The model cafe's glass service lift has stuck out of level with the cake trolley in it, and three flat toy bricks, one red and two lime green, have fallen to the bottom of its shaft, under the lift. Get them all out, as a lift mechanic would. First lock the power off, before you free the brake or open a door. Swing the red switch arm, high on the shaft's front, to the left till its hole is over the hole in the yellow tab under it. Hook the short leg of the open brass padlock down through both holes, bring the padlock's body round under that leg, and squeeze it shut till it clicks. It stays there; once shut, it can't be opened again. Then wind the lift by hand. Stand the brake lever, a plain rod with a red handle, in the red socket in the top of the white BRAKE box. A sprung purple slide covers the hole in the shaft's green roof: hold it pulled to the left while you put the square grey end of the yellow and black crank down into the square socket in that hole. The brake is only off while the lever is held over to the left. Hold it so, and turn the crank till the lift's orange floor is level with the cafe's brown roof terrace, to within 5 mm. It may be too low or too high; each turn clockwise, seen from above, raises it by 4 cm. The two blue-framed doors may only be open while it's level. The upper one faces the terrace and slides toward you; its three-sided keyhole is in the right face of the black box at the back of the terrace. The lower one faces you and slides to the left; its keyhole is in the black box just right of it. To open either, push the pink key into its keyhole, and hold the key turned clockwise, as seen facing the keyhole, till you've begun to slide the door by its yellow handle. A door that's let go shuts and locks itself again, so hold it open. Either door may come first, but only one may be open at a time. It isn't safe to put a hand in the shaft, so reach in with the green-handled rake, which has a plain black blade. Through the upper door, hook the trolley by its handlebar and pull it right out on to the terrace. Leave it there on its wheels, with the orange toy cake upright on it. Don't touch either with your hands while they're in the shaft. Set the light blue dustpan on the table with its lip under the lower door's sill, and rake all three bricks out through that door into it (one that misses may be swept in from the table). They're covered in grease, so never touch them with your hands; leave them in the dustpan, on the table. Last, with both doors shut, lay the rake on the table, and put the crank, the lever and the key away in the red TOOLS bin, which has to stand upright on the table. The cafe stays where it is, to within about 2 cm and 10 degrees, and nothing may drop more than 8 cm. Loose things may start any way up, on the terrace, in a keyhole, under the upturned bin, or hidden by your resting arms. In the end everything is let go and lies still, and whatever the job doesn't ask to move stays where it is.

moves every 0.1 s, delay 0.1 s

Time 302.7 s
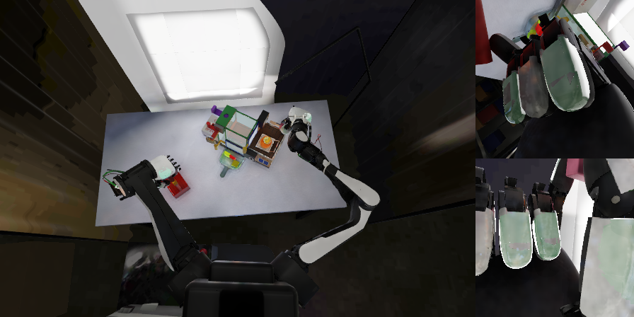C570 R552748378433564538451500413012 L428763323532593481565493575018

L523525498509512503490
L511530503505507501490
L502533506
R502494492500497499492 L497529507
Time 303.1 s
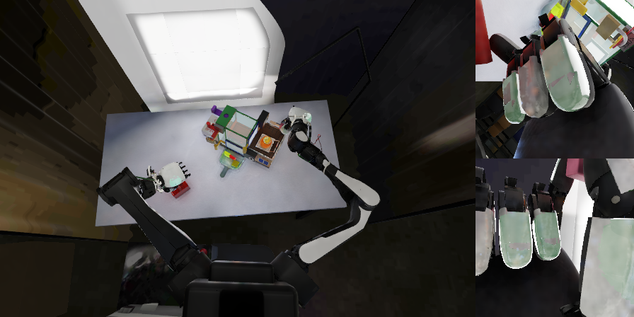C570 R552748378433564538451500413012 L434772322526595486576489564018

R504488484500494498492 L496523507
R496482477500489499492 L499512503500500499518
R489480474501485499492 L499505502500500499518
R490483481502489501492 L500501501500499500513
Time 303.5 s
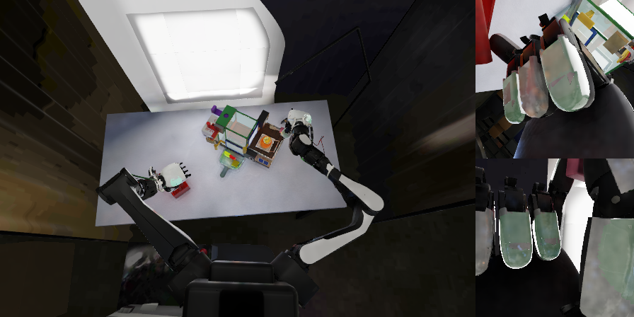C570 R551745371432568528462500407012 L433779324527595486576488564019

R486484482502489500492 L500501500500499500508
R483485478502486498492 L500500500500500500506
R483486481502488500492 L500499500500500500506
R478487482502488500492 L500500500500500500505
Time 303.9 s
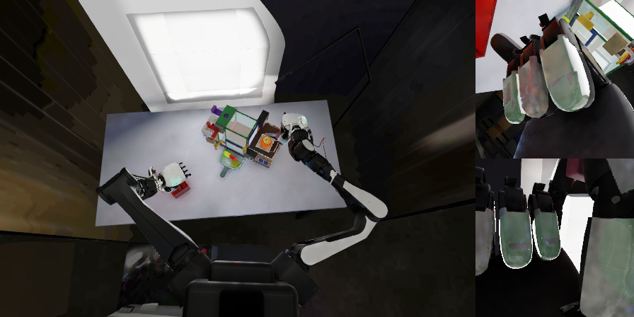C570 R545740363430570516480502402012 L433780324527595486575488565024

R476489480501488498492 L500500500500500500505
R474489481500488498492 L500500500500500500505
R469490482500487497492 L500495499500500500505
R465491483500486497492 L501491499500500500505
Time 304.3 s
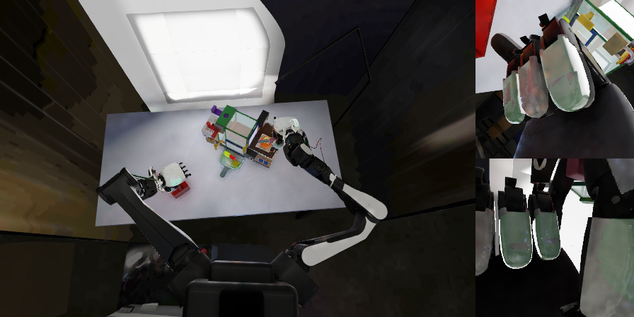C570 R537737356431572505495502400012 L433780324527595486575488565024

R465492483500486497492 L501490499501500500505
R462495487500485497492 L500487499501500500505
R459498490501484496492 L500485499
R462500492501486496492 L499485500
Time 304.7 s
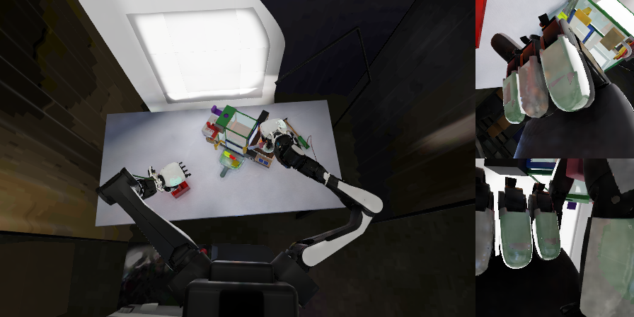C570 R525735351435575492513501401012 L434776324527595486575488565024

R461504494500486496492 L493485507500500502500
R459508495499486496492 L487485512
R457509495499486496492 L484485516501499503500
R456510494500485496492 L477489524502498504500
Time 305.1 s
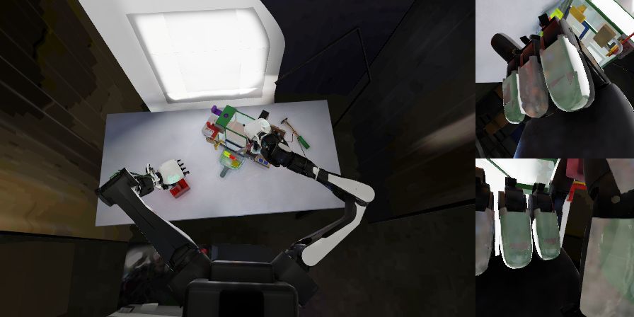C570 R512736350441578481530500405012 L432771325527595484575489565024

R456511493501484496492 L474494528501498505500
R457511493501485495492 L471498531501498505500
R457512492501485495492 L471499531502498505500
R457512491501485496492 L471500530501498505500
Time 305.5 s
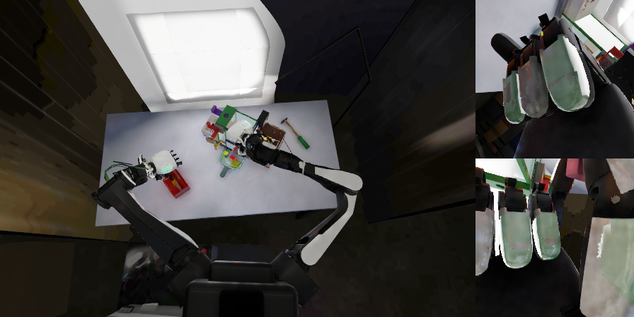C570 R498740350450582472547499412012 L423769336523596485574493567024

R457511490501485496492 L472499530501498505500
R458512490501485496492 L472499531501498505500
R458511489501485496492 L471498531501497504500
R458511489501486497492 L471498531502497505500
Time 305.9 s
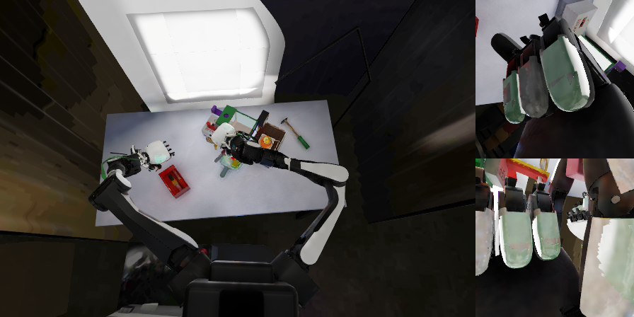C570 R485744348461585466562497422012 L413769346518597485572498569024

R462510489501488497492 L471499530502498505500
R467509490501489497492 L472499530502497505500
R472508490501491498492 L473499529502497505500
R482505493501495499492 L476499526502497504500
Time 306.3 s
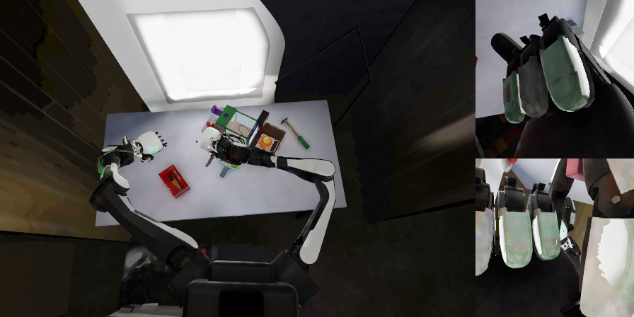C570 R473747346470588462573496432012 L403768357512598486569501572024

R491502496 L479499522502498503500
R497501498 L483499518501498503500
L487500515501499503500
L491499512
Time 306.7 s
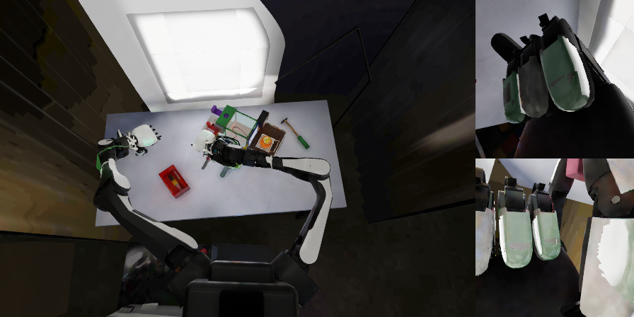C570 R469748344472588461575495434012 L395768365508599487567504574024

L492500509501499501500
L493500507
L494500506500499501500
L495500506
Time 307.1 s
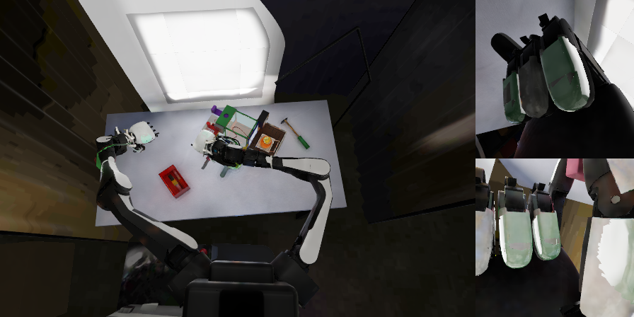C570 R469748344472588462575495434012 L392768368507599488566504575025

L495500507501499501500
L494500507
L496500504
L498500502
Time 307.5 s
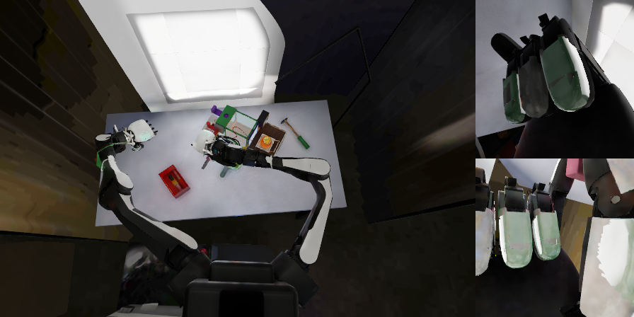C570 R469748344472588462575495434012 L391768371506599489565504576025

hold
hold
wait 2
R493502498503496502492
R487504496505492504492
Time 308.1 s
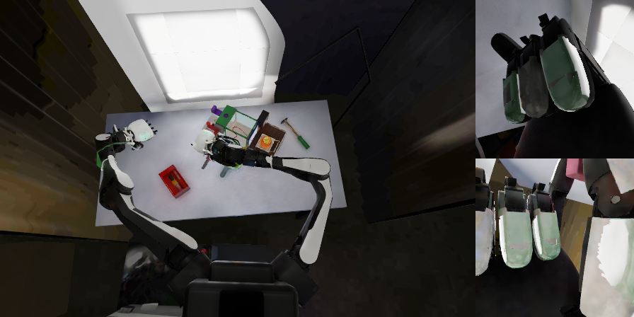C570 R469748345472588462575496434012 L390768371506599489565504576025

R480508490507487506492
R475510486509484507492
R474513484510483507492
R475514484509483507492
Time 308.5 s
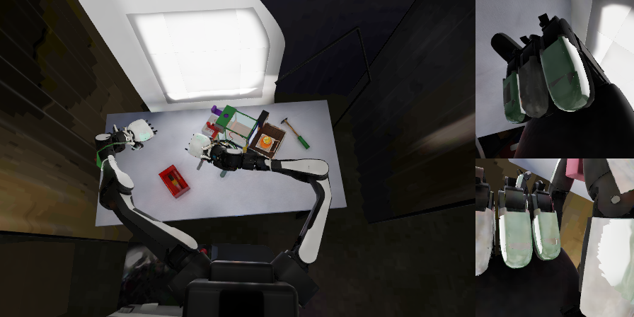C570 R462750344470591470585510448012 L390768371506599489565504576025

R475514482508482506492
R474513483509482506492
R473511484509482506492
R474511485509482505492
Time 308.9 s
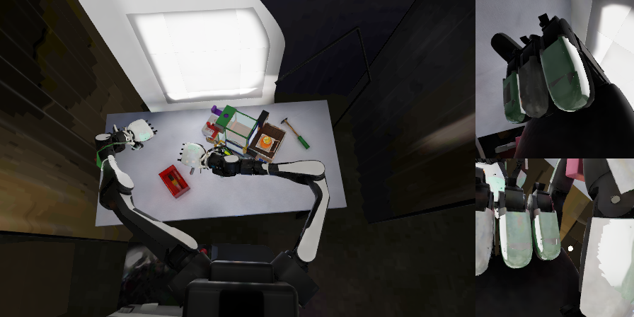C570 R452753340469592477593524472012 L390768371506599489565504576025

R475510486508482505492
R475509486508482504492
R475507486507481503492
R474504486507480502492
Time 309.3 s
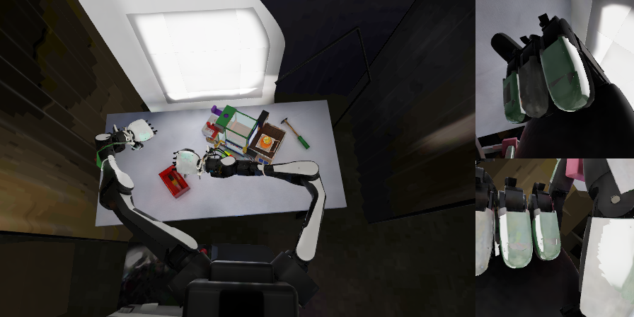C570 R443755337469593482595532498012 L390768371506599489565504576025

R473503488509480501492
R472503487508480501492
R471505486509481500492
R469508485509481499492
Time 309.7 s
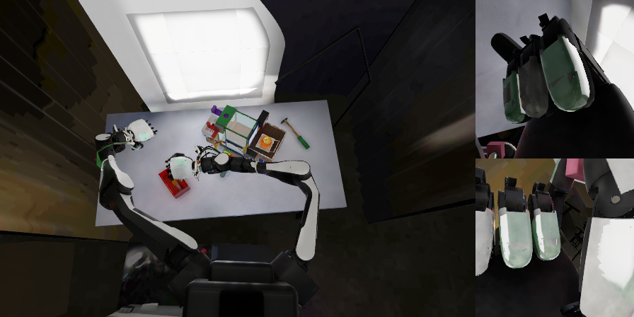C570 R434757334473595486592530526012 L390768371506599489565504576025

R467512482509481498492
R466514480510481497492
R469522478508482497492
R473529477506484498492
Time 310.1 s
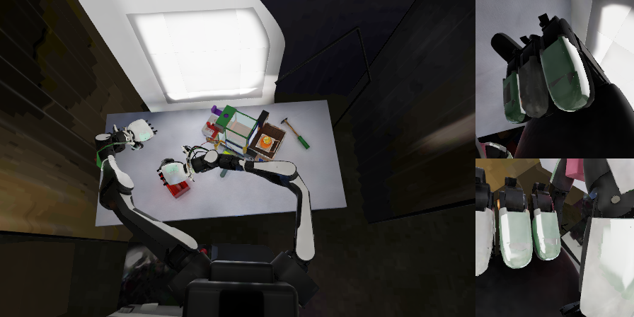C570 R425762332479598494584521551012 L390768371506599489565504576025

R481527480503489498492
R489531485500495498492
R493534490
R497532495
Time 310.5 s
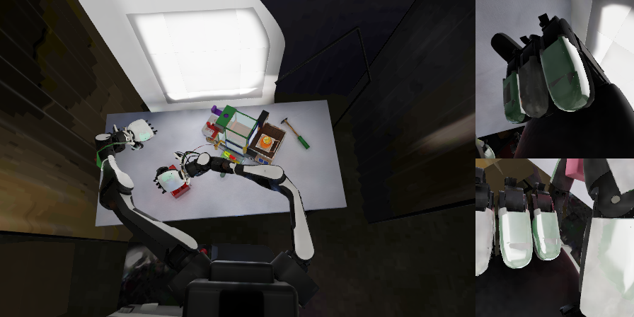C570 R418772327481598497577517562012 L390768371506599489565504576025

R500532494
R500519495499500499519
R500508496499500500519
R498501496499499501513
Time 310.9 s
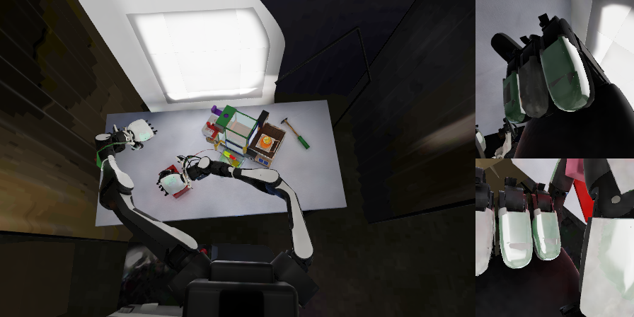C570 R419782327483598497578516561014 L390768371506599489565504576025

R499500497500499500509
R499499498500500500507
R499499499500500500506
R499499499500500500505
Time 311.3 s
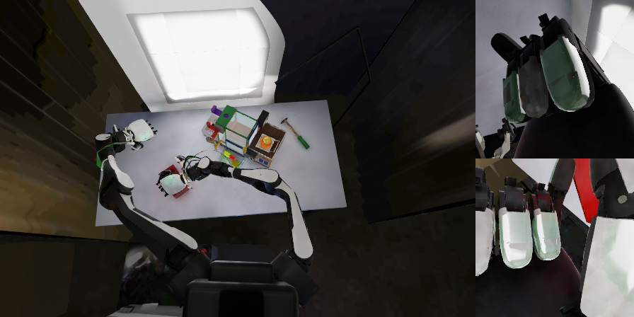C570 R419782327482598497577516562020 L390768371506599489565504576025

R499499498500499500505
R499493498500499501505
R499488498499500501505
R499480499
R499474501
R502464511501499500500
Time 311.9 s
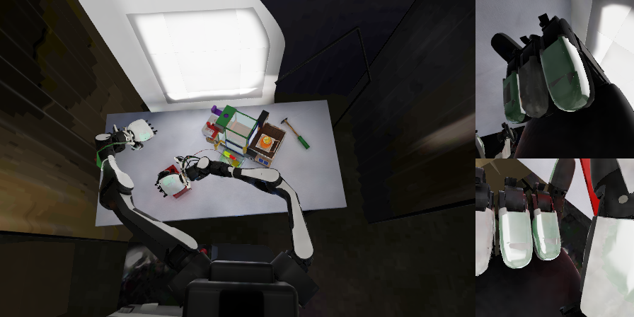C570 R418778325483598495577517562020 L390768371506599489565504576025

R505456519500498500500
R511451533499497500500
R515450543498497500500
R519451549498498500500
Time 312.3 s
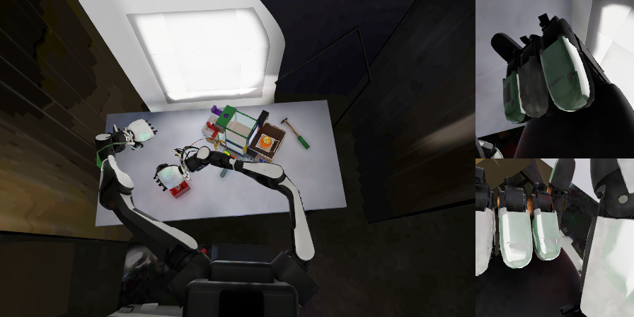C570 R421764330485598490574518565020 L390768371506599489565504576025

R520452548499498500500
R516457538499498500500
R512463529
R504477513
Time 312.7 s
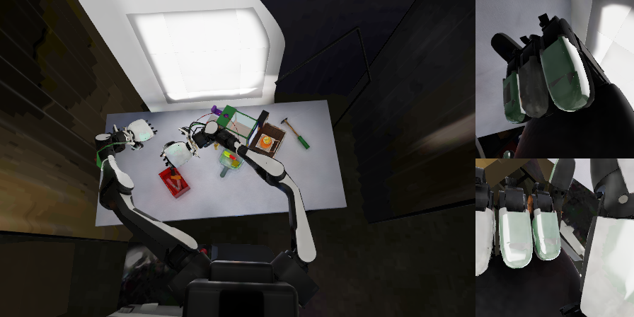C570 R431750347487598488573518565020 L390768371506599489565504576025

R499488503
R497497498
R498499496
R498499498
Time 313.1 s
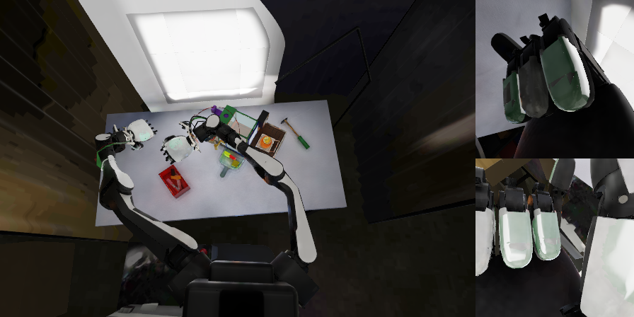C570 R431745349486598488573519566020 L390768371506599489565504576025

hold
R499499498
R499499498
hold
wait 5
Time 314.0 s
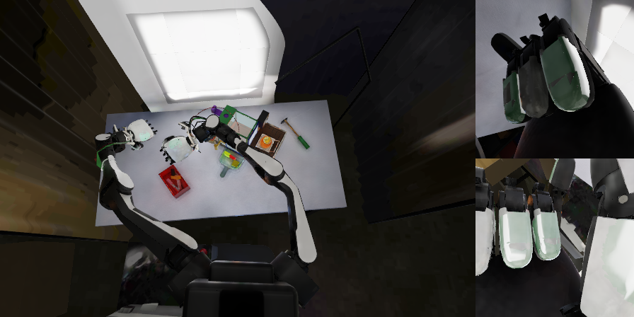C570 R431745349486598488573519566020 L390768371506599489565504576025

hold
hold
hold
hold
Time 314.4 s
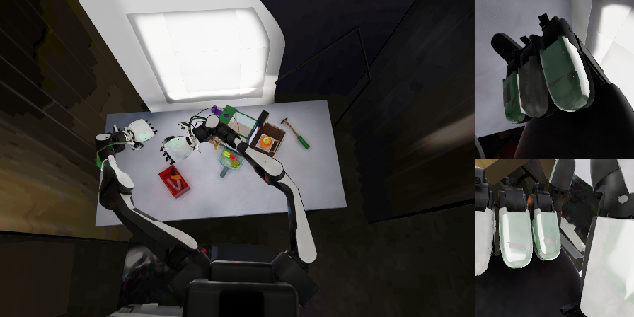C570 R431745349486598488573519566021 L390768371506599489565504576025

hold
hold
hold
hold
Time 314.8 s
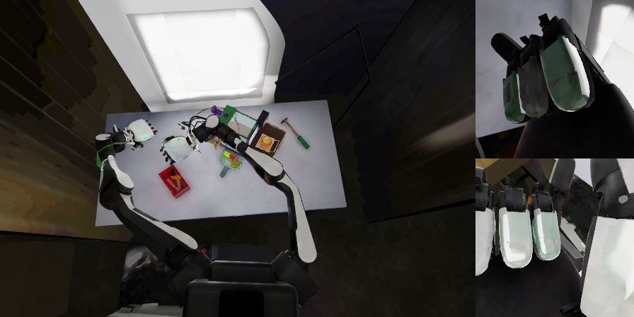C570 R431745349486598488573519566021 L390768371506599489565504576025

hold
hold
hold
hold
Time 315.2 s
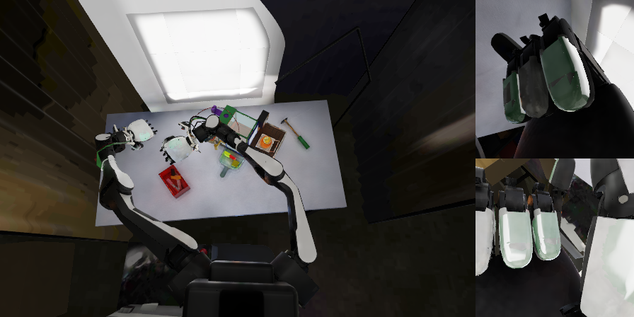C570 R431745349486598488573519566021 L390768371506599489565504576025

done
